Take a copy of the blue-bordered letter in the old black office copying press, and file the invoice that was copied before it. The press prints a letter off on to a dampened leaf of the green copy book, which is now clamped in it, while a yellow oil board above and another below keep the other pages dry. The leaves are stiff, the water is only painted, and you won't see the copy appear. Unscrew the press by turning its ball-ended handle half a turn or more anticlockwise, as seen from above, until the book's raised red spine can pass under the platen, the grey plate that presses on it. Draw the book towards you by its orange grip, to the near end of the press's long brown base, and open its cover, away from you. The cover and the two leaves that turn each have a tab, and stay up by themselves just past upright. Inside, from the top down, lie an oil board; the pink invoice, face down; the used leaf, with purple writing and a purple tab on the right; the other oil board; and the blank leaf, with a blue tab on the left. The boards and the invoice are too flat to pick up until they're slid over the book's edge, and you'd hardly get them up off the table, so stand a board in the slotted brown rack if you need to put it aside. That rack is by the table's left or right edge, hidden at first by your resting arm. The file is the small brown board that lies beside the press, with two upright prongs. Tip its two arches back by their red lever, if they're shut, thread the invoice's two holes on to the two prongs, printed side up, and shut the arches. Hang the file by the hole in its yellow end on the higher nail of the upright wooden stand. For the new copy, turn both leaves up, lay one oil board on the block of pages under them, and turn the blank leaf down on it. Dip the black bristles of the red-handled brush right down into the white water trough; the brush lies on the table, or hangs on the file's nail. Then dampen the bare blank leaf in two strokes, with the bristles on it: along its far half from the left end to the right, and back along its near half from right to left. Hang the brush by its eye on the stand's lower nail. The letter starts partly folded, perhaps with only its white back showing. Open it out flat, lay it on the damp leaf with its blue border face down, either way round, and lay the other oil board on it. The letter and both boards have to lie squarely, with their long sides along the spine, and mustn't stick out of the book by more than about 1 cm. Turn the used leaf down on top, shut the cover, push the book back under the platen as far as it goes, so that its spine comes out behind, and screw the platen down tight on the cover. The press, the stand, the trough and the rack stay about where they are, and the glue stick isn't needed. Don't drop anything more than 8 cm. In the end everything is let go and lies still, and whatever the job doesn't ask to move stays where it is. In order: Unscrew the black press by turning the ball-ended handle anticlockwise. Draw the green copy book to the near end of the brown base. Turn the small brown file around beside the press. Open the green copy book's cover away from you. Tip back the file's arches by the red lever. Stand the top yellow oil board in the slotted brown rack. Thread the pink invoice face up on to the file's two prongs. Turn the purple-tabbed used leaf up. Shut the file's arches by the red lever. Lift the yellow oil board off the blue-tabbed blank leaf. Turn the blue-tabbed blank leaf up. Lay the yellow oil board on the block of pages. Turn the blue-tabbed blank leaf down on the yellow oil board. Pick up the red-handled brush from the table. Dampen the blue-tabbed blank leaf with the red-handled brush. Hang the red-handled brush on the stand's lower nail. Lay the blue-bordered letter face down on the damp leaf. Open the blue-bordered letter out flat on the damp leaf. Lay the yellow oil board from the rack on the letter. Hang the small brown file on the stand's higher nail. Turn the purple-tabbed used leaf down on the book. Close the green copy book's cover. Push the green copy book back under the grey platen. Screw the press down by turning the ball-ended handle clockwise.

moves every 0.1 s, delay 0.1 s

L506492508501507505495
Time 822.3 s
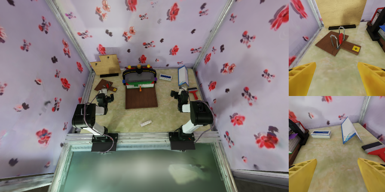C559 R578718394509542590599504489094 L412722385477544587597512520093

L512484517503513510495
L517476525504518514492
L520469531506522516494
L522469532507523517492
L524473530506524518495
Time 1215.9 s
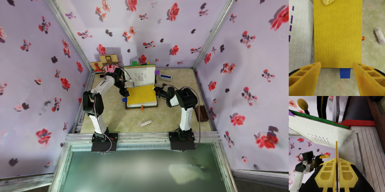C559 R518711397419513557514599498003 L470706378554584503510498400071

R500512503497500497498 L495531512504498499500
R500512502497500498498 L496526516507498498500
R500513501496500498498 L496524517507498498500
R500513500496500498498 L497520517507498498500
R499512500496500499498 L498516516507498498500
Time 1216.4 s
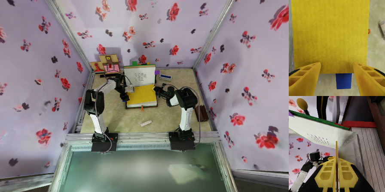C559 R518712398419513557516599499003 L469719376553585500510495401071

R500511500496500499498 L497513514506499498500
R500512500495501500498 L496517512505499500500
R500513500494501500498 L496516511505499501500
R500512499494501500498 L496516510504498502500
R500512500494501500514 L494516509503498503500
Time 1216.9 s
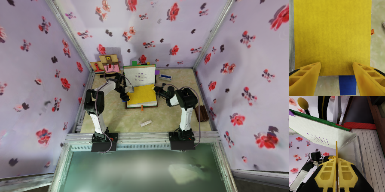C559 R518711398419513557517599501003 L470720377557582503509497400071

R500513500494501500513 L493516509503498504500
R500512499494500500510 L493516509503497504500
R500512499494500500500 L493515508502497504500
R500512499495500500500 L492515507502497504500
R500511500495500500500 L492515507501498504500
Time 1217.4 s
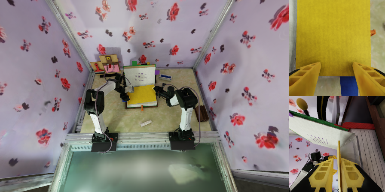C559 R518712398419514558517599500015 L470720378558582504509499400071

R500511500495500500500 L492515507501497504500
R500511500495500500500 L492515506501497504500
R514509496495500501500 L492515506501497504500
R528507492494499501500 L492515506501498504500
R534505491495498501500 L492515506501498505500
R536505490495498501500 L492515505501498505500
R521498495503494496500 L492515505500497505500
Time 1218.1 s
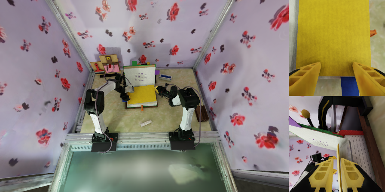C559 R527712400421515560516599497015 L470721378558581505509499400071

R510495498509490491500 L492513505501497505500
R505492502514488487506 L491513505501497505500
R506488507518488486506 L491513505501497505500
R507490506517489487506 L490498506501497505500
R506494503515490488500 L490483506502497505500
